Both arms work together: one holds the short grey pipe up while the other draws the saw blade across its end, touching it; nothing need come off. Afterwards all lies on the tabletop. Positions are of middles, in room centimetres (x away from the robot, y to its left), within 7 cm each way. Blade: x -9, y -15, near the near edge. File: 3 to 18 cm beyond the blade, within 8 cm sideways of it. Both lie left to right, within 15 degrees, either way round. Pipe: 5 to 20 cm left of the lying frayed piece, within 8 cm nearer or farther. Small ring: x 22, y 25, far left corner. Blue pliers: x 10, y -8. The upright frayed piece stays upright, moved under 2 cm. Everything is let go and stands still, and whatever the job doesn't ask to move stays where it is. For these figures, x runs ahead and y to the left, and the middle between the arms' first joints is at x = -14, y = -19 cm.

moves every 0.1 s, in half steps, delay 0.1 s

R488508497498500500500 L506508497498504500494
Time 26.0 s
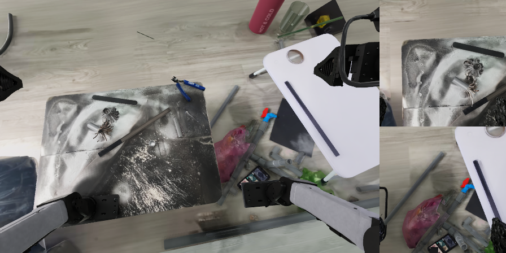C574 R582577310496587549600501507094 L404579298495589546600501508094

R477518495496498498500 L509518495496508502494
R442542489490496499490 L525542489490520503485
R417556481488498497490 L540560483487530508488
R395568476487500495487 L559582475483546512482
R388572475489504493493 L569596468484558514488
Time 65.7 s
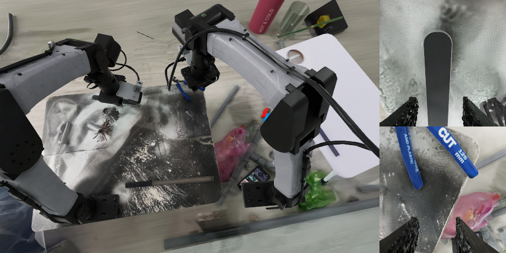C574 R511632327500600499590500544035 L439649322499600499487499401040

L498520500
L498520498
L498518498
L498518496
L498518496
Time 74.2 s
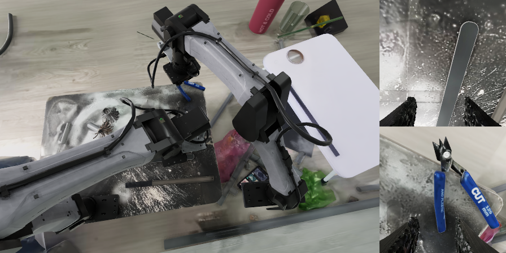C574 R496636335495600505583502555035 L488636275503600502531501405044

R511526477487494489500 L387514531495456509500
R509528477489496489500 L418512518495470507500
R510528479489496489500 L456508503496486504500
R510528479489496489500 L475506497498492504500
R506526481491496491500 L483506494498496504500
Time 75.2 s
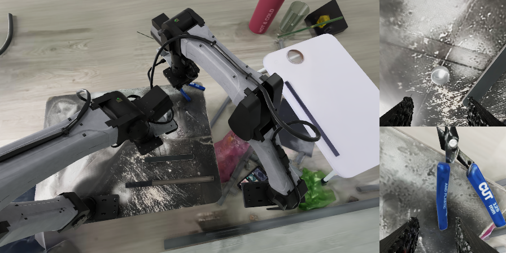C574 R497639332499600500582501558035 L470638281500600500553500415048

L494502499
L496500500
L496500500
L496500500
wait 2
R502506500 L498506498
R502514500 L498514498
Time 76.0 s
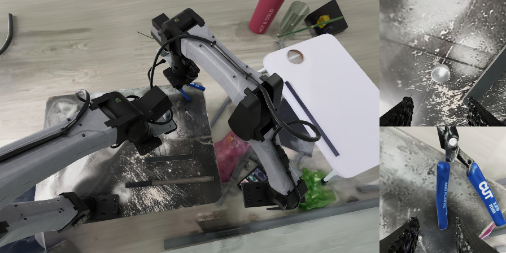C574 R497639332499600500582501558035 L470638281500600500554500416048

R502526502 L498528500
R495528511 L500540504
R490528517509500507500 L505550509
R485524524511500509500 L507558511
R483516526513500511500 L510558513
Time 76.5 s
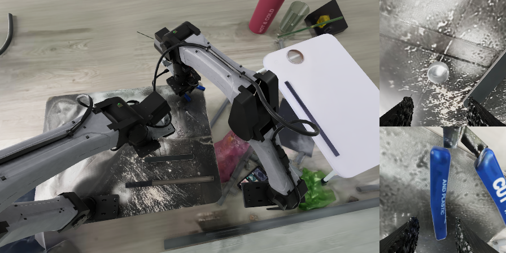C574 R500649329505600493582500558035 L468643279499600499554500416048

R481510526514500513500 L510556513
R483508524513500511500 L512548515
R483506524511500511500 L510540515
R485506524511500509500 L510532513
R486508522509500509500 L507528509
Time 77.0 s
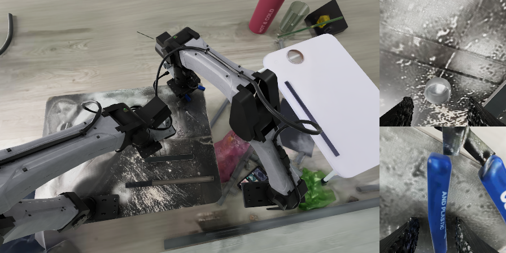C574 R500651329504600494582500558035 L469648280500600500554500416048

R486508522511500509500 L505524507
R486508522509500507500 L503524506
R486508522509500507500 L502522504
R486508522509500507500 L502522504
R486508522509500507500 L500518502
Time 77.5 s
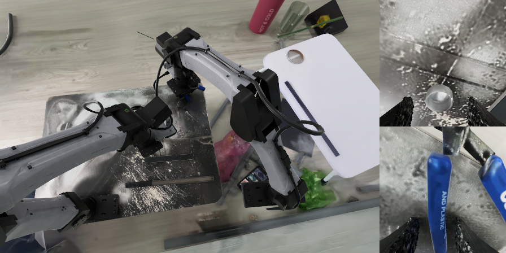C574 R500651329503600495582500558035 L469650280500600500554500416048

R486508520509500507500 L502510502
R486508520509500507500 L502506502
R486508520509500507500 L500506502
R486508520509500507500 L500506500
R486508520509500507500 L500506500
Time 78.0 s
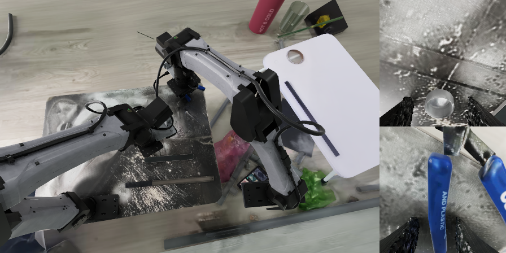C574 R500651329503600495581500558035 L469651280500600500554500416048

R486508520509500507500 L500506500
R486508520507502507500 L500506500
R486508520507502507500 L500506500
R486508520507502507500 L500506500
R486508522509502505500 L500506500
R486508522509502505500 L500506500
R486504520509502505492 L500502500500500500488
R486498520507500507492 L500500500500500500488
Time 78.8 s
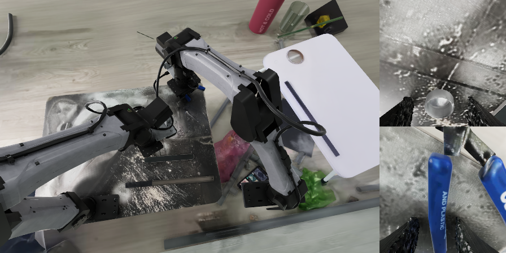C574 R499651330503600496581500558033 L469651280500600500554500416046

R490498517507500505469 L500500500498500500460
R497498508502500502473 L500500498498500500463
R502498502500502500486 L500500498498500500480
R502500502500502498486 L500500498498500500480
R502498502500502498486 L502500498498500500480
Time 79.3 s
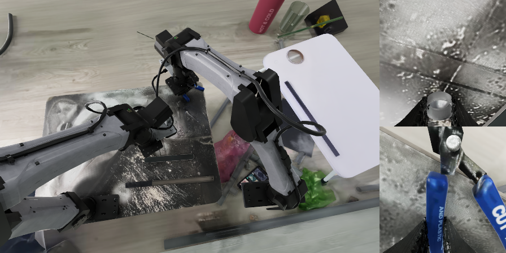C574 R497651332499600499581501558015 L469651281500600501554501416021

L500492498
L500482498
L500460498
L500440498498496500490
R502490500 L495416505500488500490
R504482498 L489402507502480498490
R505460495 L459402515502470498490
R507440493 L434408520502462498490
